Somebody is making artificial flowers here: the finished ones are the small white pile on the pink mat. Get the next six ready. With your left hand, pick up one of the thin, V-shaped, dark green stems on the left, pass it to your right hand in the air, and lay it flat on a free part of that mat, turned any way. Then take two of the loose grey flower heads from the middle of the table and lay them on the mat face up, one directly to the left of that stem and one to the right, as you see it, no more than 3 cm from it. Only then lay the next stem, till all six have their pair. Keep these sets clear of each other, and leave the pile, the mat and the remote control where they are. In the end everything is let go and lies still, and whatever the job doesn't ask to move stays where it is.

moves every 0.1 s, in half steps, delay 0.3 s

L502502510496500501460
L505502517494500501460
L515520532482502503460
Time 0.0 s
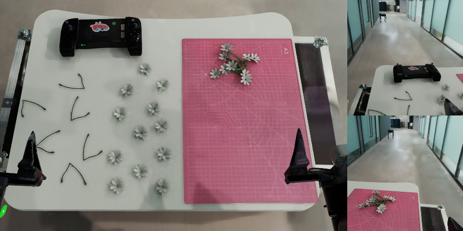C566 R567654313495504600600496505094 L426653311509503600600497491093

L528534544471504507460
L535558543455506510469
L536566537447508511485
L537574528439508512500
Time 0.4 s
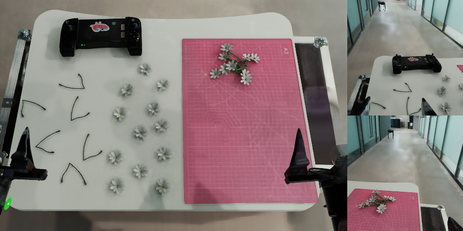C566 R567654313495504600600496505094 L429661316510519598599497490033

L536582522435508513500
L535584516433506513500
L535586513431506513500
L532586509435506513500
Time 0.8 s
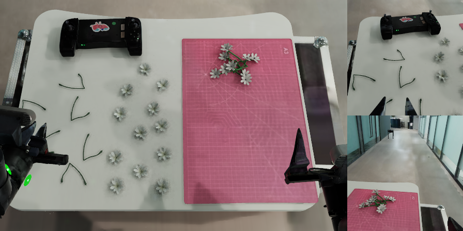C566 R567654313495504600600496505094 L436674323513555582599501484018

L531588505439506510500
L529580501448506507500
L524570500458504505500
L518550499472502505500
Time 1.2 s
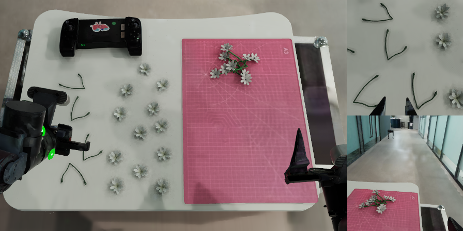C566 R567654313495503600600496505094 L442690326509585552598502480018

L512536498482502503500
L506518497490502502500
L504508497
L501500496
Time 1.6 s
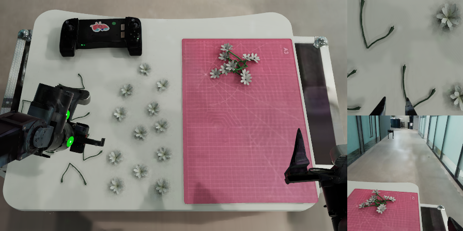C566 R567654313495503600600496505094 L446701327507594534597501477018

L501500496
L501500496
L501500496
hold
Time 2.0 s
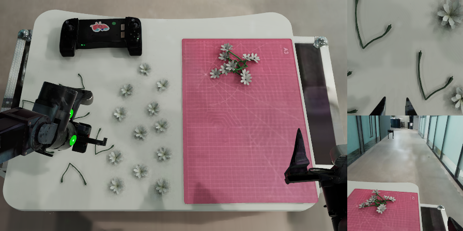C566 R567654313495503600600496505094 L446702327507594533597501477018

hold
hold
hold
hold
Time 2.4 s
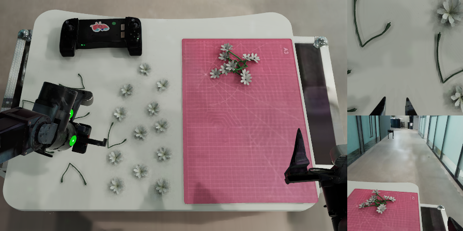C566 R567654313495503600600496505094 L446702326507594532597501477018

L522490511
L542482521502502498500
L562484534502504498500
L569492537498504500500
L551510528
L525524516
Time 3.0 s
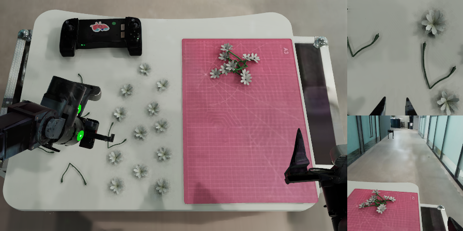C566 R567654313495503600600496505094 L453699330509594533597499474018

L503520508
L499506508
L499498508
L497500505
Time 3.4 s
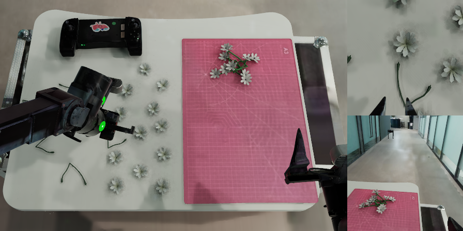C566 R567654313495503600600496505094 L461702333509595530596499472018

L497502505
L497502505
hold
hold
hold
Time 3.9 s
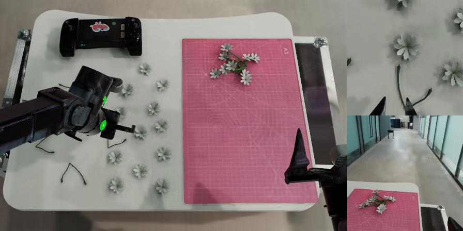C566 R567654313495503600600496505094 L461701334509594531596500473018

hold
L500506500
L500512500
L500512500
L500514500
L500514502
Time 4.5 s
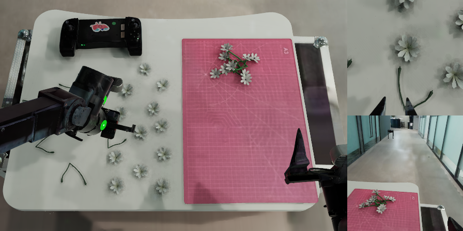C566 R567654313495503600600496505094 L461702335509594532596500473018

L500516502
L500514500
L500514500
L500516500
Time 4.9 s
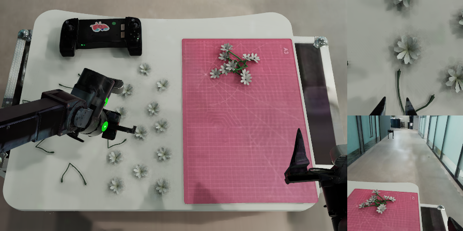C566 R567654313495503600600496505094 L461705335509594532596500473018

L500518500
L500514500
L500514500
L500514500
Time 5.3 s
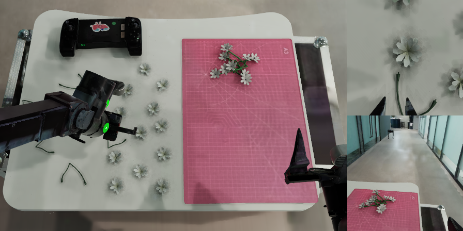C566 R567654313495503600600496505094 L461708335509594532596500473018

L500512498
L500510498
L500510498
L498510498
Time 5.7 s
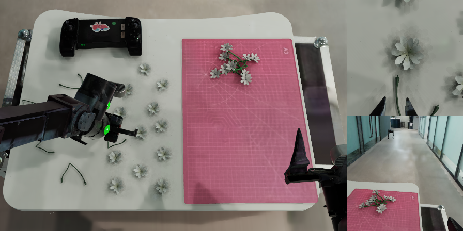C566 R567654313495503600600496505094 L461710335509594532596500473018

L498510498
L500510498
L500510498
L500510498
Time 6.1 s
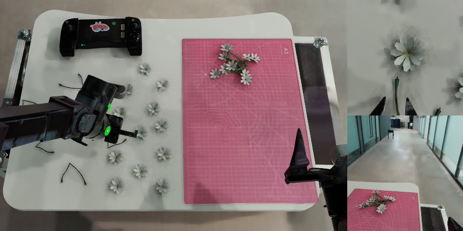C566 R567654313495503600600496505094 L461711336509594532596500473018

L499510496
L500500500500500500500
L500500500
hold
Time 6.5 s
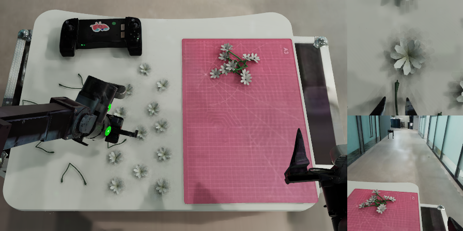C566 R567654313495503600600496505094 L461712336509594533596500473018

hold
L499506496
L499508496
L499506496500500500495
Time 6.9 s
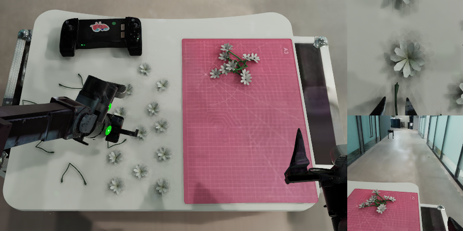C566 R567654313495503600600496505094 L462712337509594533596500473018

L497506496500500500495
L499506496498500500493
L501506494498500498494
L501506494496502499495
L503506493496502499495
L503506491496502499495
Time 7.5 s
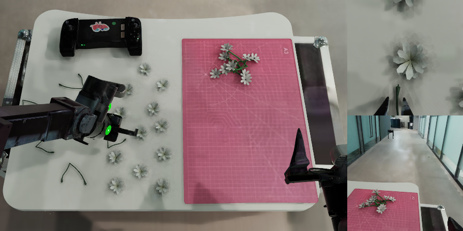C566 R567654313495503600600496505094 L461712337508593535597501474008

L505506491
L505506491
L503506491
L503506491496502499506
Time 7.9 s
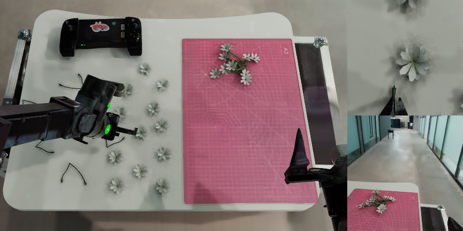C566 R567654313495503600600496505094 L461712338508593535597501475003

L505506491
L505506491
L503506491
L503506491
L505506491
L505506491
L503506491
R497494507498498502460 L505482491
R494488513496496503460 L507458491495502497500
R476486526493490509460 L517430495484490474500
R462484537493486517461 L528406510478478453500
R440482544486476527473 L534410509470470440500
R426472545482470535488 L537422502466470439500
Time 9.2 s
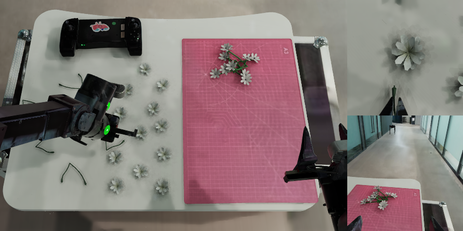C566 R565655315492509599600498508049 L463707336513595529597495475003

R417470540476466540500 L543432501463470435500
R419478536472464541500 L545432503463470435500
R422484531468462542500 L545436505463470433500
R421488527468462542500 L548440506463470433500
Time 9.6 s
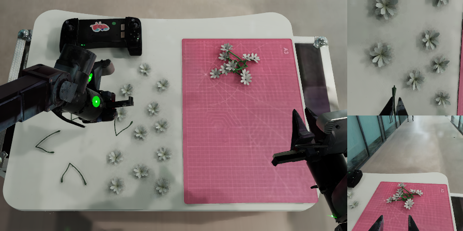C566 R553653323473520594595518524022 L469693338544588516589455499003

R423488523468462540500 L548440510465468433500
R422486521468462540500 L549438512467468435500
R422482521468462542500 L547438513469470436500
R422482521466462542500 L547436516471472438500
